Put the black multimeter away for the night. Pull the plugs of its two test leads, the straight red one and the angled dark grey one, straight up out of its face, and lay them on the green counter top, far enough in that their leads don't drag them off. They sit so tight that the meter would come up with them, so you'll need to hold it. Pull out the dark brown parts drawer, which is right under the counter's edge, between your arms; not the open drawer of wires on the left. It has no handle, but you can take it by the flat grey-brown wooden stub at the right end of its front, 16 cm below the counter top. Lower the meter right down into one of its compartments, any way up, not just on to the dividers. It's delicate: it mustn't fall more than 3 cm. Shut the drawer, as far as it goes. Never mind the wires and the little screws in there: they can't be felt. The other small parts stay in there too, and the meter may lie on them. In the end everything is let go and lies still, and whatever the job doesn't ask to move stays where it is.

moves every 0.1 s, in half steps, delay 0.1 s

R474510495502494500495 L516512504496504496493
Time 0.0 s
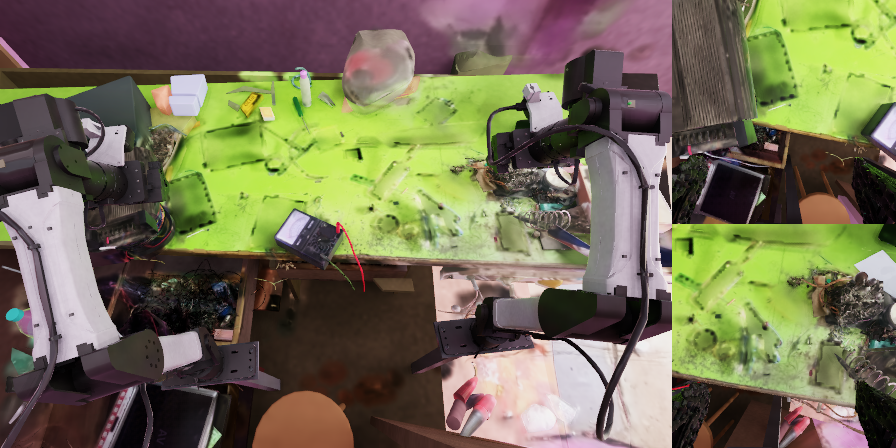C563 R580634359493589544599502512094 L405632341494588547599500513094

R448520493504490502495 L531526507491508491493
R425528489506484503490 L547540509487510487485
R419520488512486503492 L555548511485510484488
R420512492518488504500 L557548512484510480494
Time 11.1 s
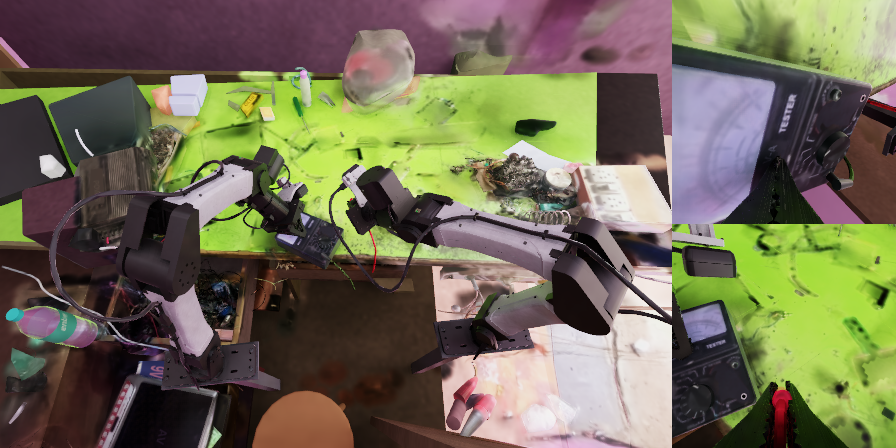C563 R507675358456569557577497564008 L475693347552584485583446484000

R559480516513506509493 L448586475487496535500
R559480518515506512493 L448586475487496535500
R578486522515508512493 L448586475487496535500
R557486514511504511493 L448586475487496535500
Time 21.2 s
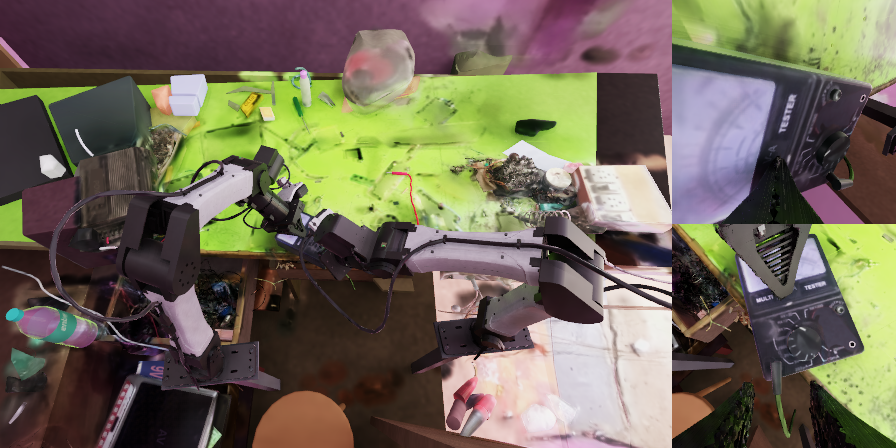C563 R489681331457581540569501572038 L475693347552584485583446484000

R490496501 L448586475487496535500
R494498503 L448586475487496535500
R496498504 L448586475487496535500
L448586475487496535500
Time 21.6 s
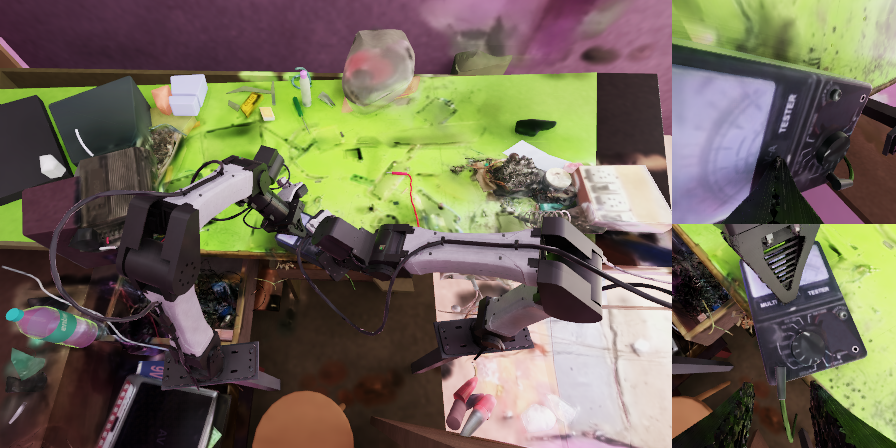C563 R488681331457580541569500572038 L475693347552584485583446484000

L448586475487496535500
L448586475487496535500
L448586475487496535500
L448586475487496535500
R498516500500500500495 L448586475487496535500
R496530504500500500495 L448586475487496535500
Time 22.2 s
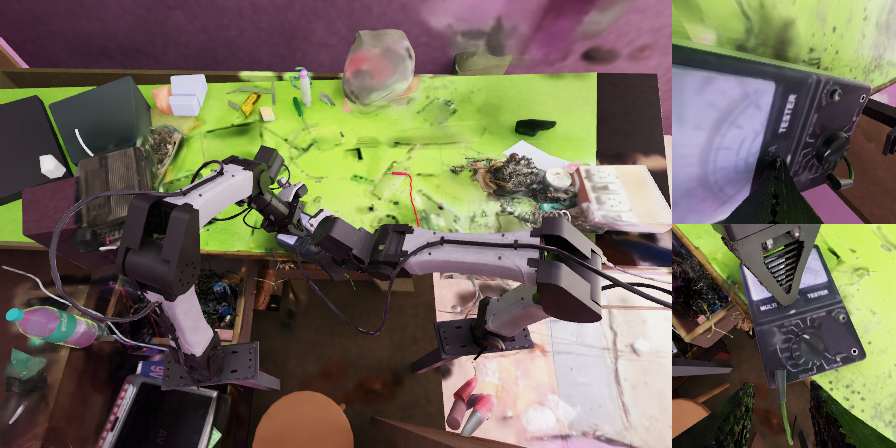C563 R488681332456580542569500572036 L475693347552584485583446484000

R496542504500498500491 L448586475487496535500
R500550504500498498494 L448586475487496535500
R506550503 L448586475487496535500
R506546501 L448586475487496535500
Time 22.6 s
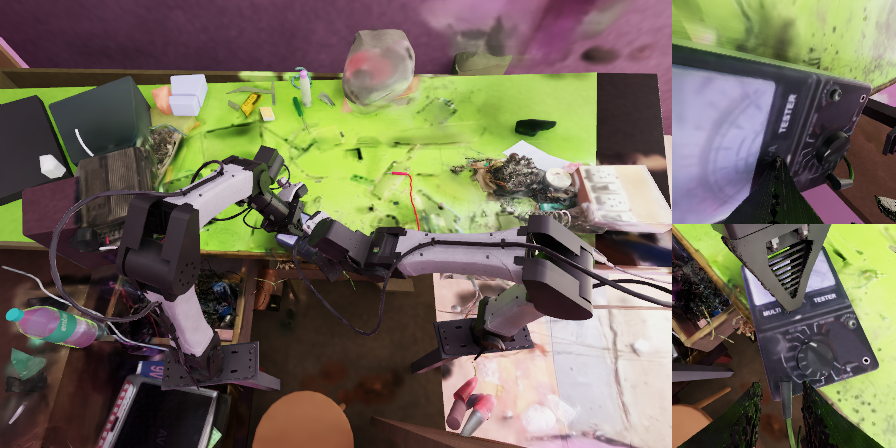C563 R485685333455579542569500572028 L475693347552584485583446484000

R508538501 L448586475487496535500
R510536501 L448586475487496535500
R512536501 L448586475487496535500
R514540501499498494500 L448586475487496535500
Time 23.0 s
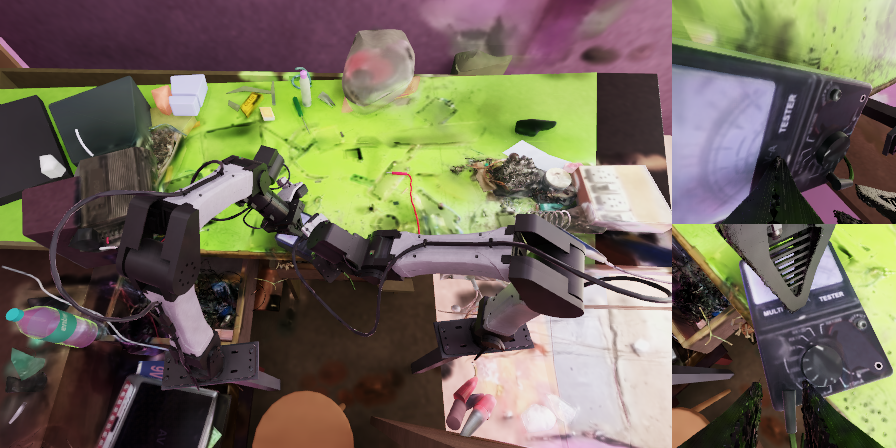C563 R484688333454578543569501572028 L475693347552584485583446484000

R514540501499498494500 L448586475487496535500
R516534500499498494500 L448586475487496535500
R516528498499498494500 L448586475487496535500
R518524498499498494500 L448586475487496535500
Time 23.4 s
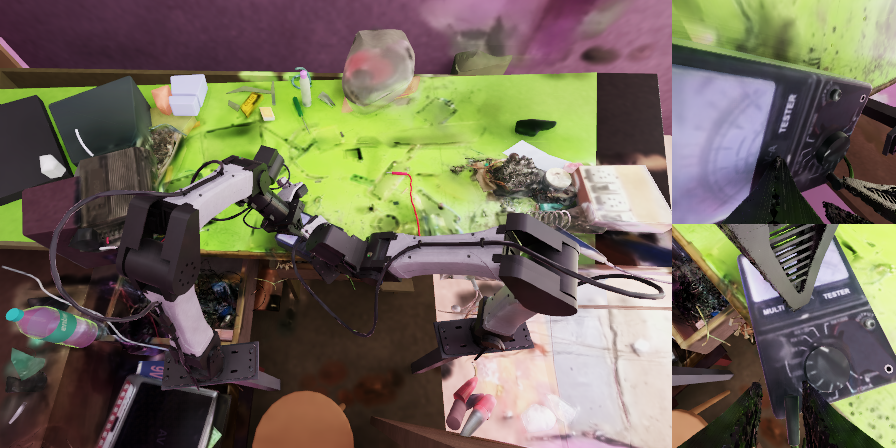C563 R483690333454578543569501572028 L475693347552584485583446484000

R518524498499498494500 L448586475487496535500
R520524498499498492472 L448586475487496535500
R520526498497498492472 L448586475487496535500
R515522493495496493490 L448586475487496535500
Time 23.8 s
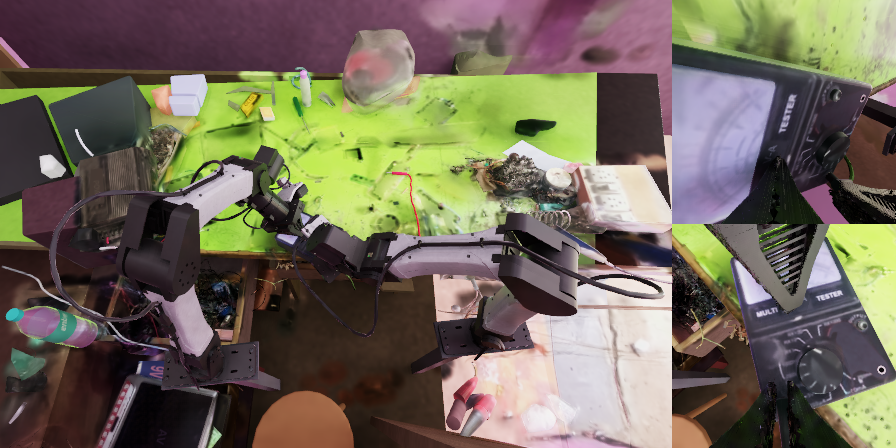C563 R484690334455577545570499571007 L475693347552584485582446484000

R513522489495494493494 L448586475487496535500
R511522487495494493494 L448586475487496535500
R511522487495494493494 L448586475487496535500
R511522487495494493494 L448586475487496535500
R513522489495494493494 L448586475487496535500
R513522489495494493494 L448586475487496535500
R513522489495494493494 L448586475487496535500
R511522489495494493494 L448586475487496535500
R511522487493494493494 L448586475487496535500
R511522489495494493494 L448586475487496535500
R511522489495494493494 L448586475487496535500
R507514491494494497494 L448586475487496535500
R503506492496494500494 L448586475487496535500
R494494495499496506494 L448586475487496535500
R486482499501496510494 L448586475487496535500
R486464501501496508494 L448586475487496535500
R483446504499496506494 L448586475487496535500
R484426502498494502494 L448586475487496535500
R486406501494494497494 L448586475487496535500
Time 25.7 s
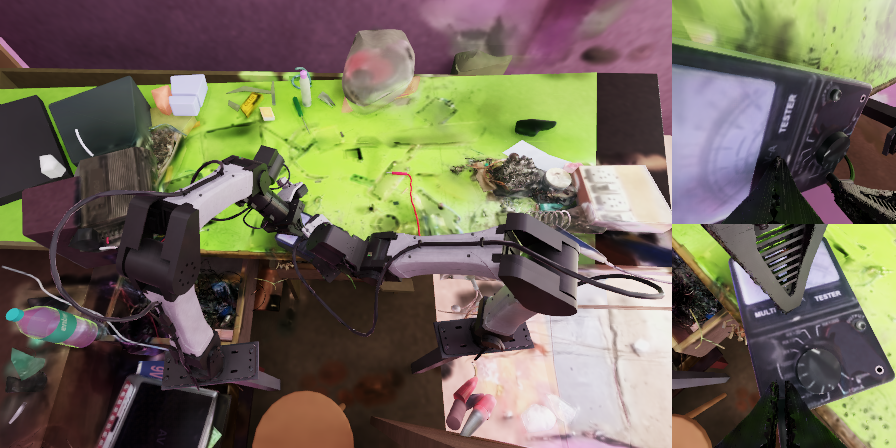C563 R484689334457578544570499571007 L475693347552584485582446484000

R514410503494498497494 L448586475487496535500
R546424505494502499494 L448586475487496535500
R582460502493504493494 L446586475487496535500
R602480500491506489494 L456570480489496531500
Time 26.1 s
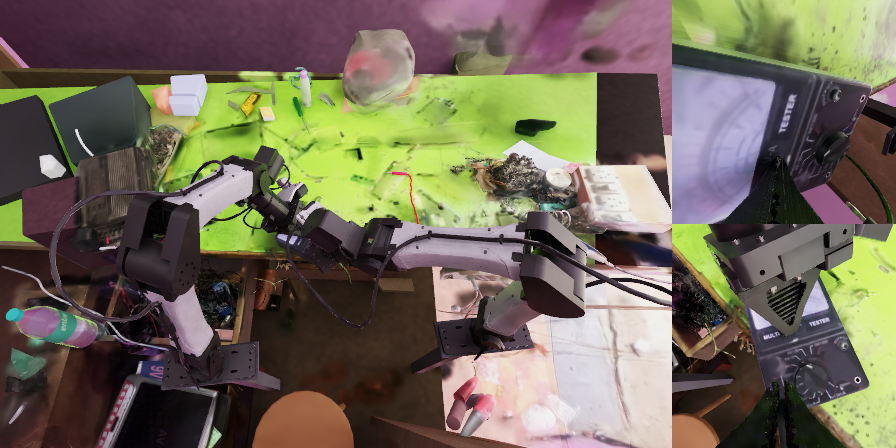C563 R485677337455577545572501570007 L475693347552584485582446484000

R609498497489508489494 L464552482489496525500
R615504495489508487494 L471536487492498519500
R585502492491504491494 L469538487492498521500
R583500498491504491494 L477512492496498518500
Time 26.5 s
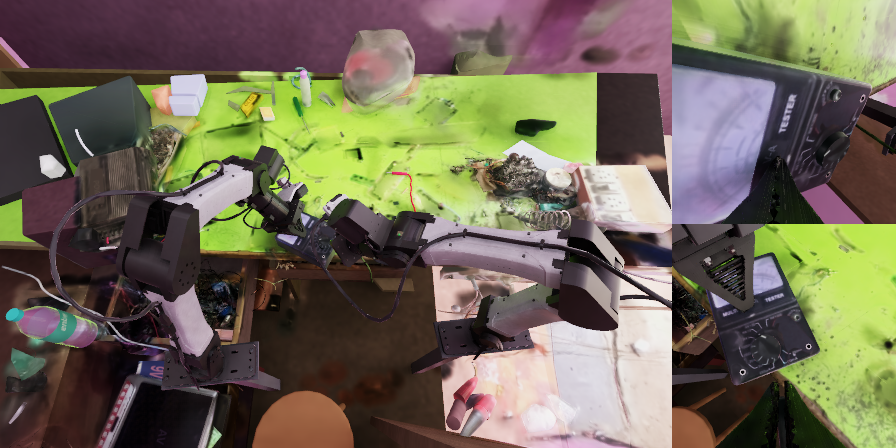C563 R499676338461580546576500565007 L475693347552584485582446484000

R586502502491506493494 L482488494498498516500
R603504510489508491494 L490464501503498512500
R594506527489510491494 L487454509506494519514
R576510542489508491494 L482450516509490527508
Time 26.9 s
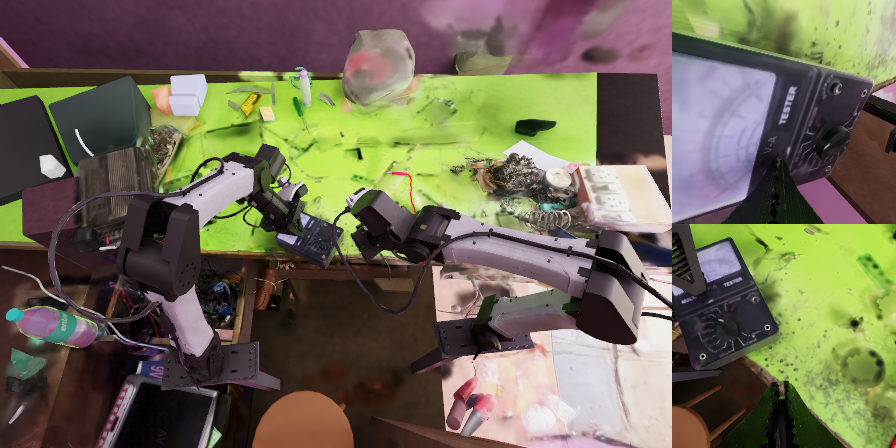C563 R511676343465581547581501558007 L475690347548586484584449483002

R562518548487508491494 L474452516511488533500
R541522554487504491494 L477466528512486537522
R520526562487504493494 L480478540512484541526
R501516570488502495494 L483490553514482542514
